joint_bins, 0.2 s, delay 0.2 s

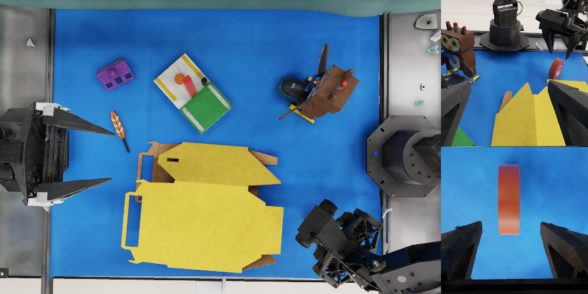R joints 39 -8 38 2 61 74, -177 -256 106, 0 -2 -100, 81 -58 1, 49. L joints -2 -55 69 -2 -11 -1, -7 180 291, -2 -100 -7, -100 1 5, 64. Camera 3 -3 722, 2 0 -100, 2 -100 0

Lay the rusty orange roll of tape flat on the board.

128 132 131 128 121 128 190 128 128 128 128 128 128 255
